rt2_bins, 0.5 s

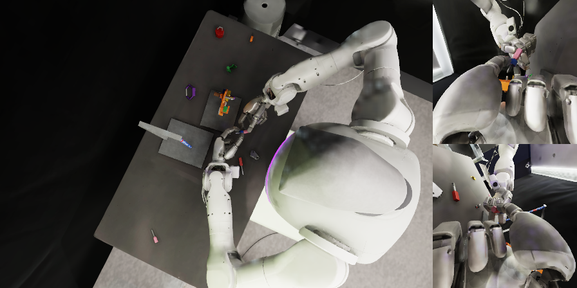R 299 -78 139, -18 98 1, -38 -8 92, 11, tips -47 -78 195, -46 -94 195, -29 -70 100, -9 -76 95, 8 -85 85. L 320 -57 150, -47 -88 4, 61 -36 -70, 13, tips -42 86 190, -42 108 191, -23 78 97, -4 79 90, 17 85 83. Camera 347 107 1089, 4 -9 -100, -90 -44 0

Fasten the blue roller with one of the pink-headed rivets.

0 131 129 128 122 123 128 255 128 128 128 128 128 128 128 128 128 128 128 128 128 128 128 128 128 128 128 128 128 255 128 128 128 128 128 128 128 128 128 128 128 128 128 128 128
